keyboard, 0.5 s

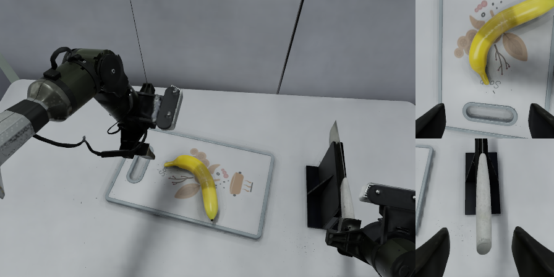R 248 517 186, 10 79 60, 99 0 -17, 51. L -107 534 377, 24 96 13, -20 19 -96, 71. Camera 710, 0 82 58, 100 0 0

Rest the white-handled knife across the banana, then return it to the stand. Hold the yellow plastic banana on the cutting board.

R> x1 L> d23 f49 w14 k2 e9 j1 x6
